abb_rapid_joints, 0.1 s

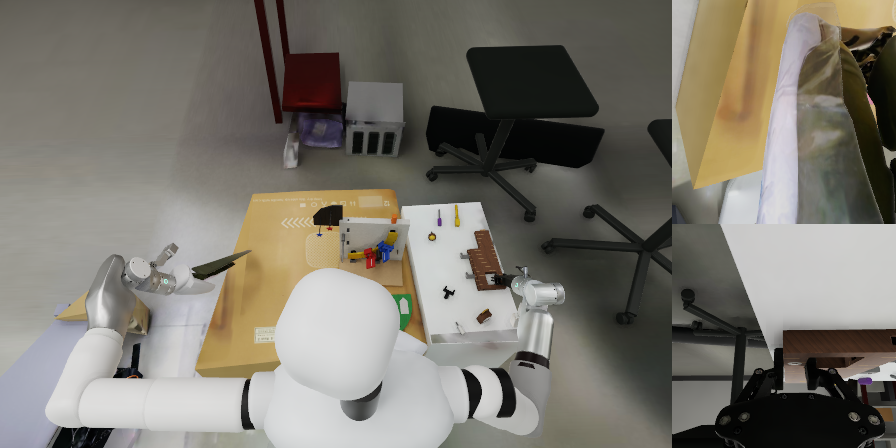R joints -1 34 23 -79 124 25 -56, 443 -521 18, 60 1 -80, -2 100 0, 18. L joints -38 85 55 -82 -31 0 -66, 384 417 113, 19 -48 -86, 19 -84 51, 70. Camera -160 33 1250, 56 -1 -83, -4 -100 -1
T_ROB_R: MoveAbsJ [-0.8,33.5,22.6,-79.4,123.8,25.3,-56.4], vmax, fine, tool0;
T_ROB_R: g_MoveTo 18.1;
T_ROB_L: MoveAbsJ [-37.6,84.7,54.5,-82.0,-31.4,0.4,-66.0], vmax, fine, tool0;
T_ROB_L: g_MoveTo 70.4;

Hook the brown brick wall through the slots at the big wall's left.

T_ROB_R: MoveAbsJ [-0.6,33.7,22.5,-79.4,124.0,25.6,-56.6], vmax, fine, tool0;
T_ROB_R: g_MoveTo 0.0;
